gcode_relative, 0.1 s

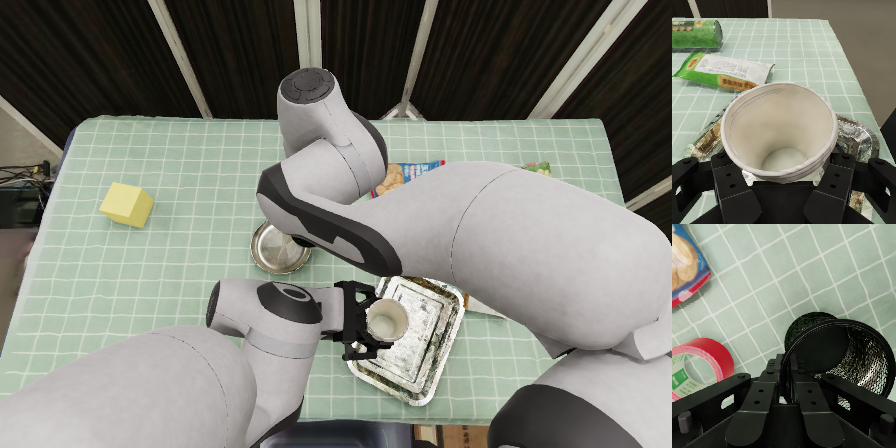R 568 54 140, 0 0 -100, -91 41 0, 4. L 333 -93 109, 4 -82 -57, -100 -5 0, 62. Camera 230 -1 852, 37 2 -93, 6 -100 1

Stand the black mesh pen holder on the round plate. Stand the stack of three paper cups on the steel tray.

T1 G91 G1 X-2.8 Y11.7 Z-3.1 A0.0 B0.0 C1.7 S0.0
T2 G91 G1 X-1.6 Y-9.5 Z-3.0 A0.0 B0.2 C-0.6 S62.0
